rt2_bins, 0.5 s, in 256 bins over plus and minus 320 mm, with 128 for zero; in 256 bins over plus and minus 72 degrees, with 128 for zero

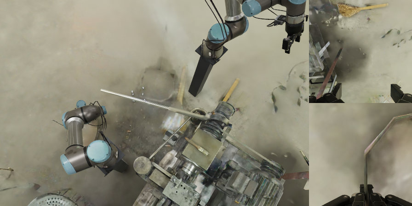R -582 -428 76, -12 -18 -98, 76 -65 2, 7. L 376 553 1223, 47 -1 -88, -1 100 -1, 87. Camera 335 -424 2389, -21 22 -95, 72 69 0

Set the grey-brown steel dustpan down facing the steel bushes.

0 154 133 129 127 127 75 255 128 128 128 128 128 128 1
